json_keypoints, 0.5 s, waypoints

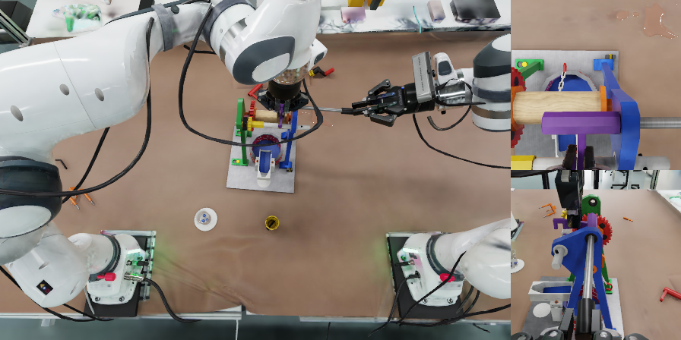R 377 -240 320, 9 87 -48, 100 -9 2, 16. L 367 -30 317, 1 -1 -100, -9 -100 1, 6. Camera -10 28 930, 33 2 -94, 0 -100 -3
{"right": {"points": [366.6, -344.7, 377.8, 359.4, -238.4, 319.7, 395.5, -241.7, 320.5]}, "left": {"points": [365.5, -29.4, 437.1, 366.0, -43.4, 317.2, 368.4, -17.1, 317.1]}}

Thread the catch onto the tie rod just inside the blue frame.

{"right": {"points": [368.5, -344.0, 379.5, 369.2, -238.5, 321.3, 389.4, -240.3, 321.9]}, "left": {"points": [359.4, -29.8, 434.0, 366.3, -40.4, 314.2, 368.0, -20.4, 314.2]}}
